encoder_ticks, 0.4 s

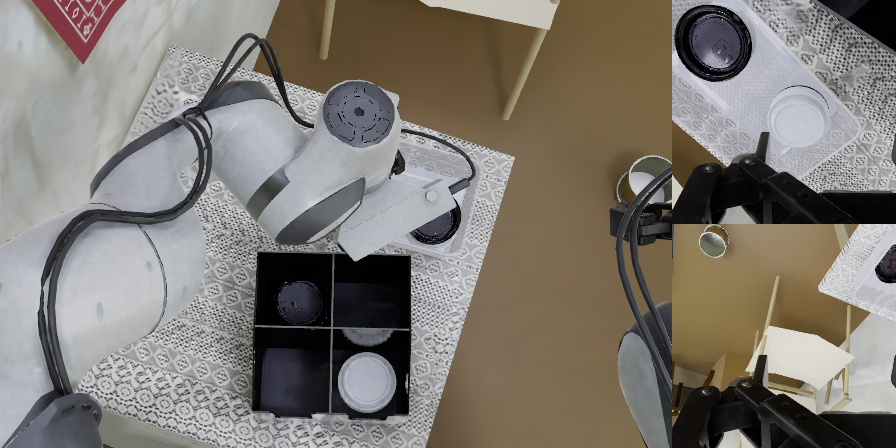R joints -4 -63 -6 -161 -3 128 -9, 351 -356 392, 48 0 -88, -3 100 -2, 88. L joints 3 13 -42 -125 20 139 -79, 460 -32 168, 11 1 -99, -43 90 -4, 87. Camera 76 5 1221, 31 -2 -95, -5 -100 0
2008,1336,1981,212,2009,3501,1942,88,2087,2198,1574,622,2281,3631,1151,87

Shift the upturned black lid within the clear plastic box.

2008,1336,1981,212,2009,3501,1942,88,1988,2358,1624,782,2345,3565,1052,88
